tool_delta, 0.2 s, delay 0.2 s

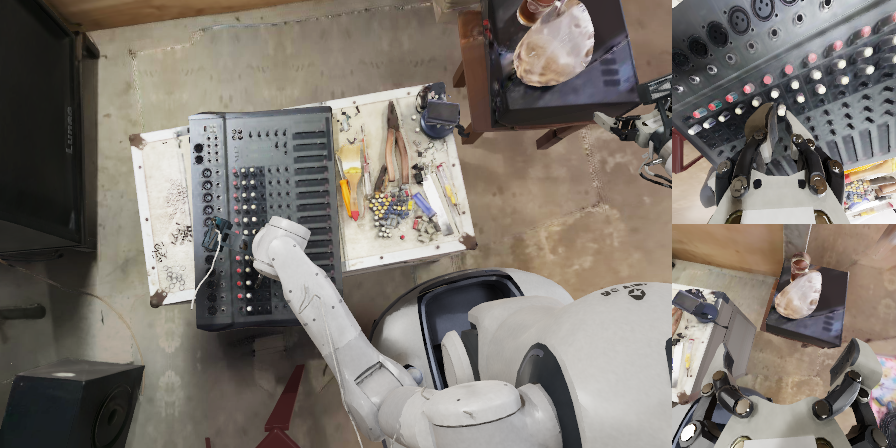R 564 1038 372, -27 57 78, 94 -2 34, 126. L -171 1211 109, -32 94 12, 34 -1 94, 8. Camera 1275, 0 99 13, 100 0 0

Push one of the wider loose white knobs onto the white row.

L497499508500499500492
